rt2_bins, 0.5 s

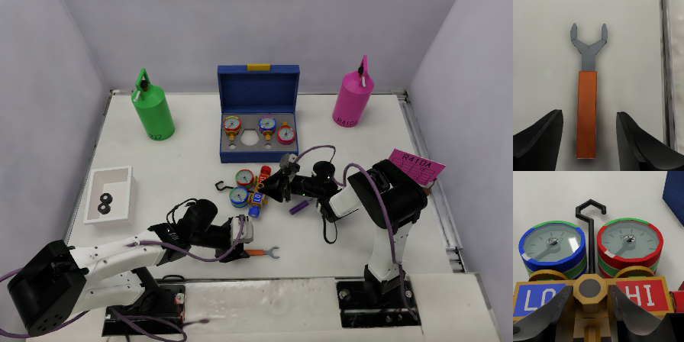R 306 -16 69, 26 96 -11, 96 -27 -5, 22. L 117 38 65, 0 -86 -51, -100 -1 2, 35. Camera -173 20 939, 52 -1 -85, -2 -100 0

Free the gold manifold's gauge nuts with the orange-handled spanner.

0 129 128 140 130 123 128 255 128 128 128 128 128 128 161
